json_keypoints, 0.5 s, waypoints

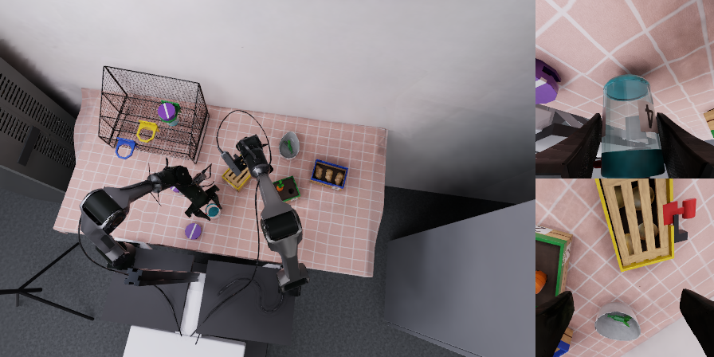R 384 -117 139, 20 -3 -98, 68 72 12, 99. L 192 14 63, -32 -49 -81, 79 -61 5, 50. Camera -6 -209 1212, 29 4 -96, 14 -99 1
{"right": {"points": [359.4, -113.2, 256.1, 343.1, -159.7, 131.5, 424.1, -73.5, 145.7]}, "left": {"points": [230.4, 72.6, 159.9, 219.5, -7.6, 64.6, 164.1, 34.8, 60.9]}}

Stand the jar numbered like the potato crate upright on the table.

{"right": {"points": [359.2, -113.3, 255.9, 342.9, -159.8, 131.3, 424.1, -73.4, 145.6]}, "left": {"points": [226.7, 71.0, 141.3, 197.4, 3.5, 45.6, 175.8, 20.1, 44.3]}}
